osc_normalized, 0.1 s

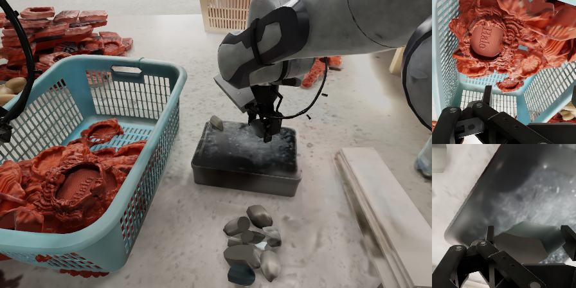R 611 -114 165, 2 -4 -100, 93 38 0, 75. L 344 366 390, 47 1 -88, -2 100 0, 88. Camera -4 36 672, 75 -4 -66, -5 -100 0

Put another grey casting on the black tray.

[0.066, 0.015, -0.005, 0.000, 0.005, 0.011, 0.21, 0.000, 0.000, 0.000, 0.000, 0.000, 0.000, -1.00]
